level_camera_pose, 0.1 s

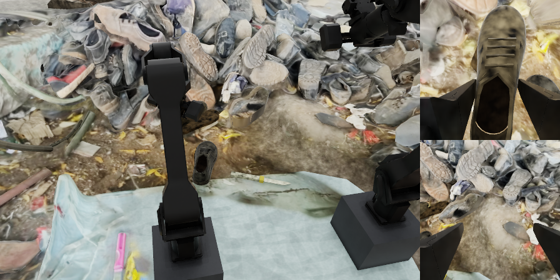R 355 326 787, -13 66 74, 98 -1 18, 86. L -99 595 848, 19 86 47, 88 6 -46, 47. Camera 721, 0 64 77, 100 0 0
R589582447487566574598499518086 L475649462519586547588506454047

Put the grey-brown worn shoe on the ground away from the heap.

L469641453514586549593506463002
